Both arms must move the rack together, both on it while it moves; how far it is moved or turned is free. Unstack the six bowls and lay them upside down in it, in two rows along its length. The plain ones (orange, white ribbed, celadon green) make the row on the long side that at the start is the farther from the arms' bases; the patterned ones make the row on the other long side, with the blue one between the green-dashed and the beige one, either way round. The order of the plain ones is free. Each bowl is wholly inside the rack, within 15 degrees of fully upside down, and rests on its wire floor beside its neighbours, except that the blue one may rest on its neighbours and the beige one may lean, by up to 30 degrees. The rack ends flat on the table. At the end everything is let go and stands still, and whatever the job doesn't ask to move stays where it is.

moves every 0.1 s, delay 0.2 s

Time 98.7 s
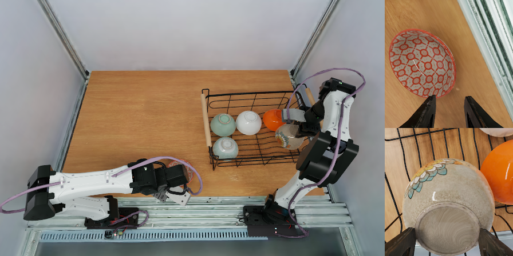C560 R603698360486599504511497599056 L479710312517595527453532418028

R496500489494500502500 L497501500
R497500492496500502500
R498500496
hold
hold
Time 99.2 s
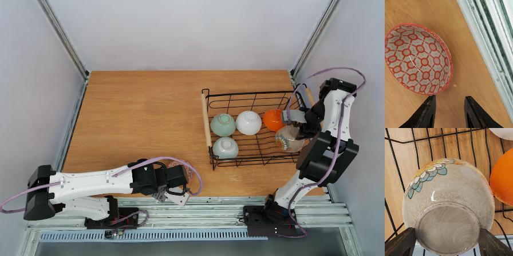C560 R602697357484599498510504599056 L478710311515595528453531418028

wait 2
R504506509504500500500 L510504503501501496500
R508513517507500500500 L519508506502501492500
R508526515506500501500 L519522509502501494500
R506539510504500502500 L514537509501501497500
R501543501500501504500 L504544509500501501500
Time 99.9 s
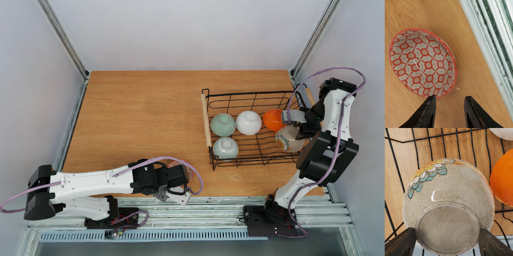C560 R603698359484599501509501600056 L482711312520594529455535418028

R500540498499501504500 L500543510499500502500
R500528500501501503500 L499531509499500501500
R499521500502501502500 L499524507499500501500
R500514501502502502500 L499516503
R500510501502502502500 L499511501
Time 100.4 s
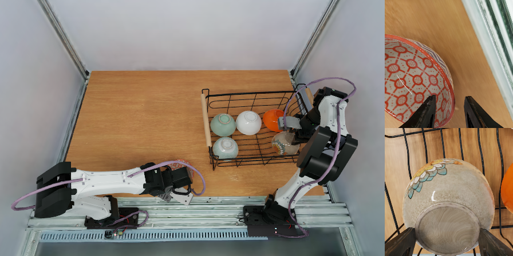C560 R602710357482598497508505600056 L481724315515595529454532417028

R500506501502502502500 L498508500
R499506500501502502500 L497507500
R499506499 L496508499
R499506499 L496508499
R500506499501502502518 L496507499499501501472
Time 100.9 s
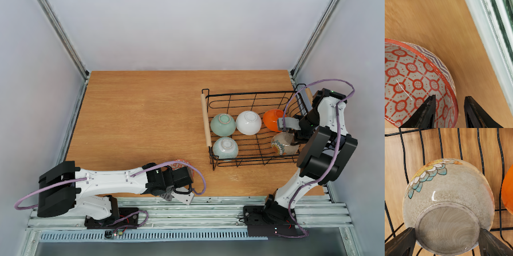C560 R602711358482598498508504600056 L482726316516594529455533417028

R500504499501501501518 L498504500499501501472
R500502500501501500514 L499501500499501500486
hold
hold
hold
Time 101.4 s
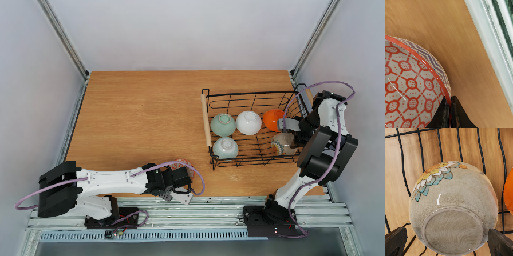C560 R602713358480598499510503599073 L481727316515595529454532418003

R496491496498500501500 L497496497
R493483492497500503500 L495492495498500502498
R494469502504503504500 L501477495498500494498
R496455515511505504500 L508462496498500486498
R495449518521509504500 L511447497498499476498
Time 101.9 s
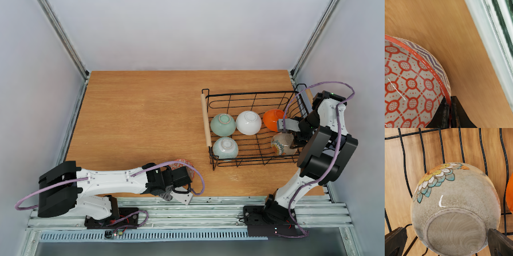C560 R601712357478597498510505599073 L481727316515595528453531417003

R492447514526513505500 L516437500500499468498
R480450503529514507500 L517431500500500463498
R472454500531513508500 L517430497499502462498
R459457496532509510500 L519427497498505461498
R453456495534506510500 L522423498497507461498
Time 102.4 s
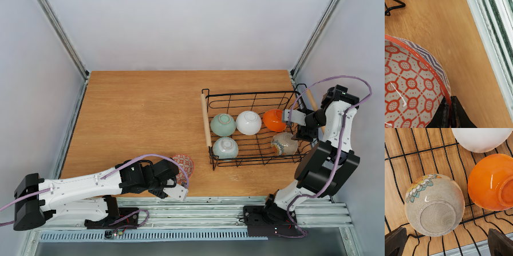C560 R597695359475593528522477595073 L482708314544586526467542416003

R446454495536501510500 L526416501497509461498
R442451494537496510500 L530407504497510460498
R439450494539490511500 L535396508498511459498
R440449493539486512500 L538389510499513458498
R443452492539482513500 L542390513499515460498
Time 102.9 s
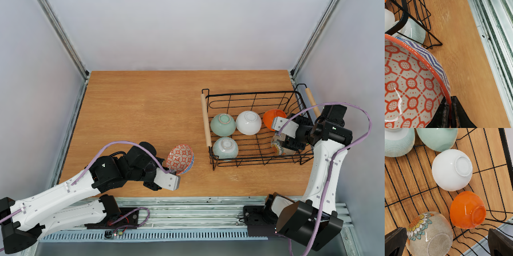C560 R577680351468570564527442577073 L486688317573566518482544412003

R446451491539479513500 L545393516498517461498
R455455492538477514500 L550405521496518463498
R462456493537476514500 L552413524494519464498
R471461495534477513500 L554434526491520468498
R477468496530478512500 L553450526488521471498
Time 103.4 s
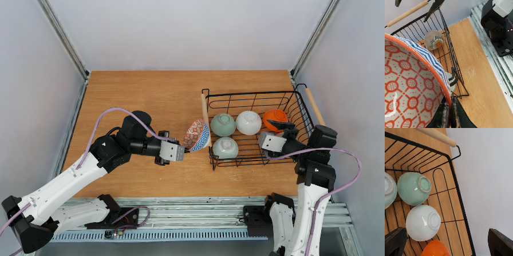C560 R559669345447535577522418552073 L499666327591541506488540409003

R484470496528481510500 L549467525484520475498
R487470495526483508500 L545477523482520479498
R491479496520486507500 L538482521483518482498
R493488497515488507500 L534483519484516485498
R497497500508491506500 L524480513490512487498
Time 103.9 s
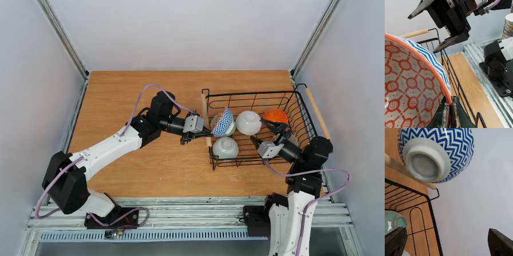C560 R551664344426501567527409531073 L521669342596520480478511403003

R500503504503494506500 L517476508495510489498
R501497505502498504500 L509469502501507489498
R501495503503500502500 L505464499505505490498
R502492502503501501500 L502464498507504490498
R502494503 L502467498507503492498
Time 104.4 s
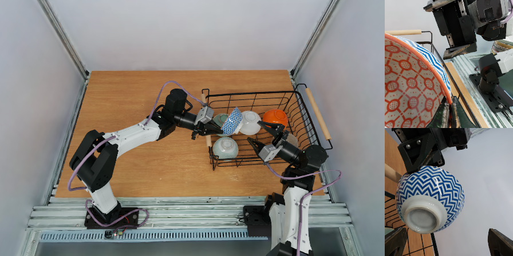C560 R550666343420494559530409530073 L527674346595512471471495404003

R502496503 L502469499507503492498
R503498505 L502470499507503492498
R503499505 L501473499506502493498
R503499505 L500482498504501496498
R502499504 L499492499
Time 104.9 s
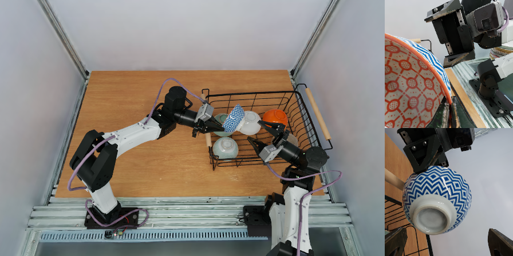C560 R550665343419492558529409529073 L528667346595507469468501405003

R502499502 L499496499
R501499502 L499497499
L499497499
L499497499
L499497499
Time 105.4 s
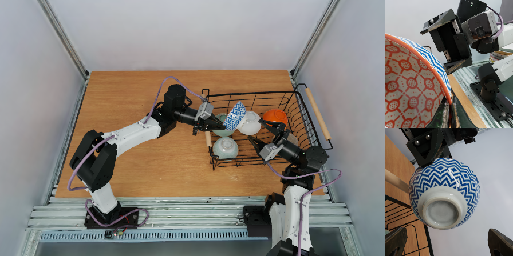C560 R550665344420492560531409529073 L528666346595506468468502405003

L499498500
hold
hold
L501502501
L501502501
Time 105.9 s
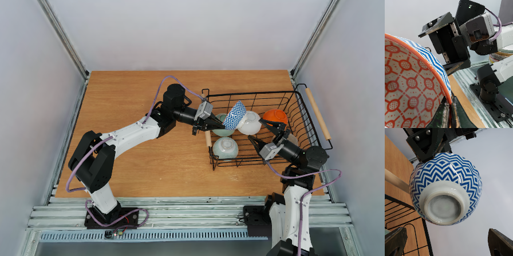C560 R551665344421492560531409529073 L527665346595506468468503405003

hold
hold
hold
hold
hold
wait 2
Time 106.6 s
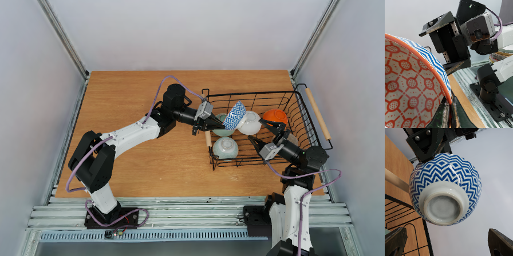C560 R551665344421492560531409529073 L528665346595507469468502405003

hold
R500499509503505500500
R500498518505510500500
R488500521504506501519
R477503521501501501519
R477504518499499501512
R482501514499499500500
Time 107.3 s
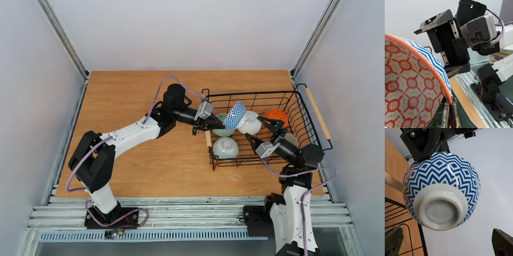C560 R547665347422490561532408525085 L528665346595507469469503405003

R493494509
R498490506503502500500
R499488503504501500500
R499488502504500500500
R499488501504500500494
